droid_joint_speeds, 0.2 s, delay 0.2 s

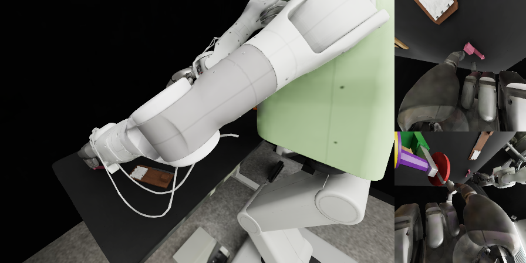R joints 113 -6 -47 83 -33 -32 -22, 509 98 211, 6 50 -86, -99 13 0, 15, tips -42 -84 194, -41 -106 195, -24 -79 96, -4 -83 91, 16 -88 80. L joints 55 -55 21 58 -91 -5 -12, 532 444 71, 23 -15 -96, 79 60 10, 29, tips -45 75 197, -44 112 197, -25 76 99, -5 79 94, 14 82 85. Camera -67 610 564, 53 -62 -57, -76 -65 0

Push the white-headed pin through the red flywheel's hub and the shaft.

[-0.05, 0.03, -0.04, -0.05, -0.04, -0.01, 0.03, 1.00, 0.000, 0.000, 0.000, 0.000, 0.000, 0.000, 0.000, 0.000, 0.000, 0.000, 0.000, 0.000, 0.000, 0.000, 0.000, 0.00, 0.00, 0.00, 0.00, 0.00, 0.00, 0.00, 0.67, 0.000, 0.000, 0.000, 0.000, 0.000, 0.000, 0.000, 0.000, 0.000, 0.000, 0.000, 0.000, 0.000, 0.000, 0.000]
